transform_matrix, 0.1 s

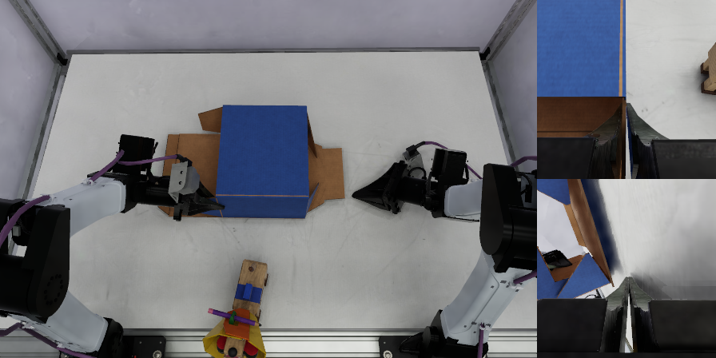R 340 -200 9, 43 78 -45, -22 -40 -89, 0. L 285 108 81, -2 -97 -25, -100 2 0, 3. Camera -25 -3 869, 42 1 -91, 0 -100 -1
right matrix: 0.873 -0.222 0.434 0.340 -0.488 -0.396 0.778 -0.200 -0.001 -0.891 -0.454 0.009; gripper: 0.000
left matrix: -0.004 -1.000 -0.022 0.285 -0.249 0.023 -0.968 0.108 0.968 0.002 -0.249 0.081; gripper: 0.003

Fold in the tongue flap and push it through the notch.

right matrix: 0.868 -0.229 0.440 0.340 -0.497 -0.397 0.772 -0.192 -0.002 -0.888 -0.459 0.007
left matrix: -0.004 -1.000 -0.024 0.285 -0.251 0.024 -0.968 0.108 0.968 0.002 -0.251 0.081; gripper: 0.000
